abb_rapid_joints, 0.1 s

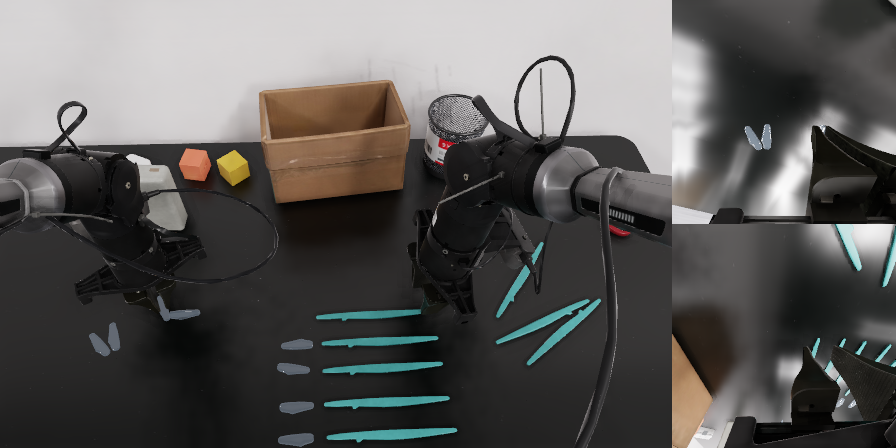R joints 30 116 -80 10 55 102, 336 -83 38, -3 12 -99, -97 -22 0, 31. L joints -10 111 -66 1 50 -33, 341 254 23, -1 0 -100, 45 -90 -1, 7. Camera 22 29 593, 61 0 -79, -1 -100 -1
T_ROB_R: MoveAbsJ [29.8,116.0,-80.5,9.9,54.9,102.2], vmax, fine, tool0;
T_ROB_R: g_MoveTo 30.6;
T_ROB_L: MoveAbsJ [-10.1,111.1,-66.3,0.9,50.1,-33.4], vmax, fine, tool0;
T_ROB_L: g_MoveTo 7.4;

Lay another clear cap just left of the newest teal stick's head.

T_ROB_R: MoveAbsJ [23.3,114.6,-81.3,9.6,59.2,83.3], vmax, fine, tool0;
T_ROB_R: g_MoveTo 56.3;
T_ROB_L: MoveAbsJ [-11.8,108.5,-67.7,0.4,53.1,-47.1], vmax, fine, tool0;
T_ROB_L: g_MoveTo 0.0;
